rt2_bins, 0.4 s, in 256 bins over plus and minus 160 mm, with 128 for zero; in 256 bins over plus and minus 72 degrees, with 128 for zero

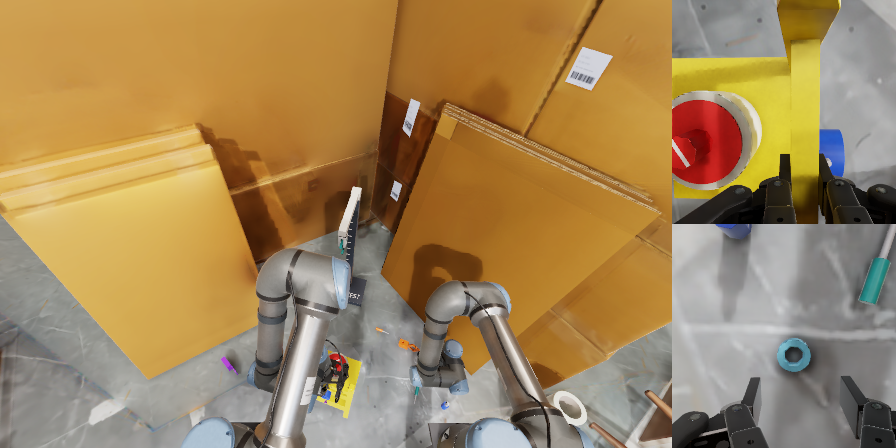R 374 -455 85, 0 0 -100, 9 100 0, 56. L 247 63 355, -4 -13 -99, -95 32 0, 18. Camera -73 52 1576, 70 -1 -72, 0 -100 2

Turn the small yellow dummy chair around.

0 128 128 128 128 128 128 92 159 118 134 128 127 94 255
